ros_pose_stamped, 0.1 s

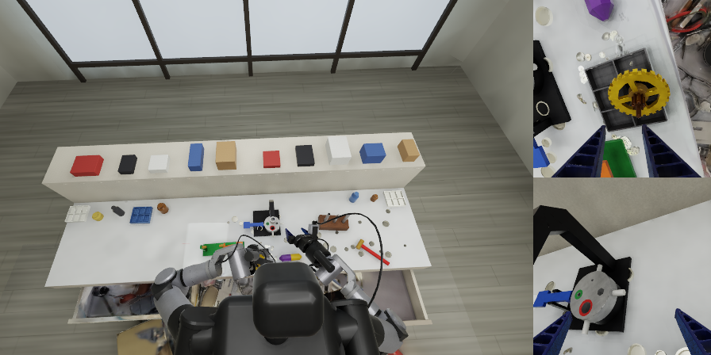R 408 -134 111, 81 38 -45, 15 -87 -47, 95. L 282 63 99, 19 -24 -95, -92 29 -26, 36. Camera 31 19 1317, 49 -2 -87, -5 -100 0
right_pose: {position: {x: 0.4075, y: -0.1340, z: 0.1106}, orientation: {x: -0.851, y: 0.050, z: -0.458, w: 0.252}}
right_gripper: {position: 0.0949}
left_pose: {position: {x: 0.2815, y: 0.0631, z: 0.0995}, orientation: {x: -0.577, y: 0.802, z: -0.156, w: 0.009}}
left_gripper: {position: 0.0360}

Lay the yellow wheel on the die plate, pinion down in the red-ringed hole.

right_pose: {position: {x: 0.4075, y: -0.1343, z: 0.1104}, orientation: {x: -0.851, y: 0.050, z: -0.459, w: 0.251}}
right_gripper: {position: 0.0961}
left_pose: {position: {x: 0.2747, y: 0.0635, z: 0.0986}, orientation: {x: -0.559, y: 0.816, z: -0.145, w: 0.013}}
left_gripper: {position: 0.0361}
